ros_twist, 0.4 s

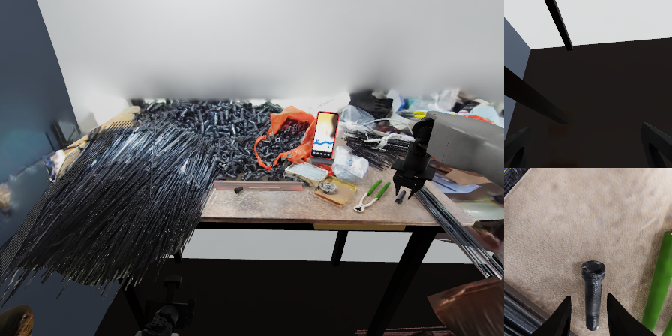R 758 -404 22, 0 0 -100, 65 76 -1, 30. L 599 301 -276, 78 11 -61, 2 -99 -16, 89. Base. Camera 151 58 480, 86 0 -52, 0 -100 0

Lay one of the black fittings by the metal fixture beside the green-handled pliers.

right_twist: {linear: {x: -0.042, y: 0.023, z: 0.144}, angular: {x: 0.08, y: -0.37, z: 0.01}}
right_gripper: {position: 0.031}
left_twist: {linear: {x: 0.000, y: 0.000, z: 0.000}, angular: {x: 0.00, y: 0.00, z: 0.00}}
left_gripper: {position: 0.089}
cmd_vel: {linear: {x: 0.000, y: 0.000}, angular: {z: 0.007}}
